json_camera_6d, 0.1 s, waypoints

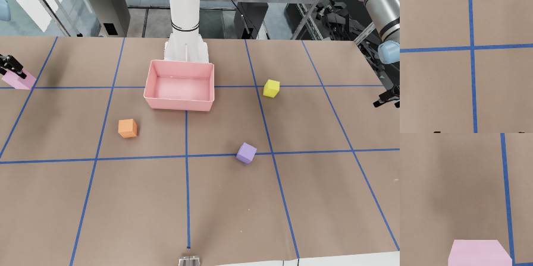R -774 -241 668, -5 41 91, -100 -5 -4, 60. L 747 -110 640, -3 41 91, -100 0 -3, 87. Camera 698, 5 -41 -91
{"right": {"position": [-0.774, -0.241, 0.668], "rotation": [-0.030, 0.910, -0.414, -0.998, -0.049, -0.035], "gripper": 0.060}, "left": {"position": [0.747, -0.110, 0.640], "rotation": [0.011, 0.913, -0.408, -0.999, -0.003, -0.034], "gripper": 0.087}}

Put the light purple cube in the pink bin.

{"right": {"position": [-0.698, -0.262, 0.624], "rotation": [-0.038, 0.909, -0.415, -0.998, -0.056, -0.031], "gripper": 0.020}, "left": {"position": [0.747, -0.110, 0.640], "rotation": [0.011, 0.913, -0.408, -0.999, -0.003, -0.034], "gripper": 0.087}}
